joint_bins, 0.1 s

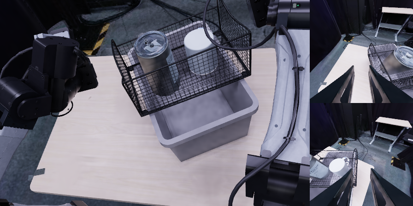R joints -8 98 121 -54 -30 -20, 455 -210 419, 80 39 -45, 46 -89 4, 40. L joints -30 70 96 -67 -39 -29, 294 183 397, 82 25 -51, 29 -96 -1, 33. Camera -123 -201 868, 53 31 -79, 17 -95 -25

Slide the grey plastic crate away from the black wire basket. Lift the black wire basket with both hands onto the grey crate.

128 128 128 128 128 128 104 128 128 128 128 128 128 89
